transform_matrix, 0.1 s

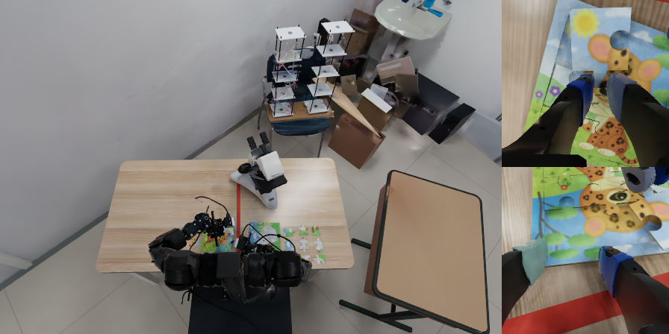R 179 41 15, 25 84 -49, 96 -28 1, 40. L 249 79 32, 6 -34 -94, -98 -19 1, 11. Camera -155 -47 1329, 51 -1 -86, 0 -100 1
right matrix: 0.126 0.960 0.249 0.179 0.472 -0.279 0.836 0.041 0.872 0.012 -0.489 0.015; gripper: 0.040
left matrix: 0.181 -0.982 0.056 0.249 -0.922 -0.189 -0.337 0.079 0.341 0.009 -0.940 0.032; gripper: 0.011

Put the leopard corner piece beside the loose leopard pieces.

right matrix: 0.146 0.964 0.222 0.168 0.552 -0.266 0.790 0.023 0.821 0.007 -0.571 -0.006
left matrix: 0.183 -0.981 0.070 0.252 -0.920 -0.196 -0.340 0.079 0.347 -0.002 -0.938 0.035; gripper: 0.005
